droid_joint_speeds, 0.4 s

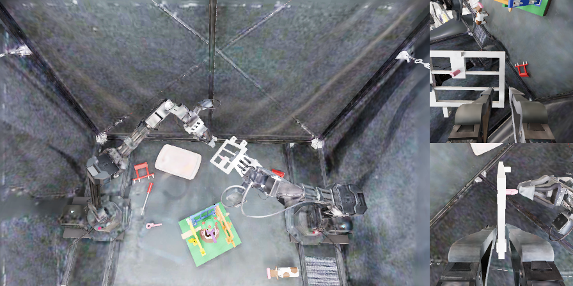R joints 2 -4 -27 -41 93 -68, 139 -99 455, 64 34 -69, 32 70 64, 8. L joints 44 21 -42 -46 88 -11, 227 -3 382, -35 -69 -63, 56 39 -73, 21. Camera -197 -1 1249, 44 -2 -90, 2 -100 3

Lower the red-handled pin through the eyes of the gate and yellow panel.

[0.14, 0.09, -0.09, 0.17, 0.00, -0.12, 1.00, 0.08, 0.02, -0.20, 0.02, 0.23, -0.13, 0.67]
